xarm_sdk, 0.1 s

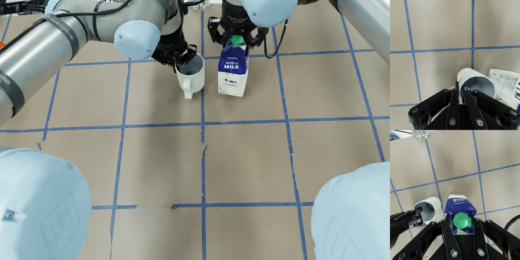R 670 -95 183, 0 0 -100, -18 -98 0, 52. L 684 65 100, 0 -3 -100, -6 -100 3, 7. Camera 181 -31 782, 41 6 -91, 0 -100 -7
right.set_servo_cartesian([669.8, -95.2, 183.2, -179.9, 0.0, -10.4])
right.set_gripper_position(506)
left.set_servo_cartesian([683.7, 65.4, 100.3, 178.0, -0.2, -3.3])
left.set_gripper_position(69)

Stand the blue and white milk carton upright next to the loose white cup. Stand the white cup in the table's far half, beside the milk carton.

right.set_servo_cartesian([670.5, -95.1, 168.0, -179.8, -0.2, -10.4])
right.set_gripper_position(127)
left.set_servo_cartesian([682.8, 65.0, 83.2, 178.1, -0.1, -3.3])
left.set_gripper_position(0)
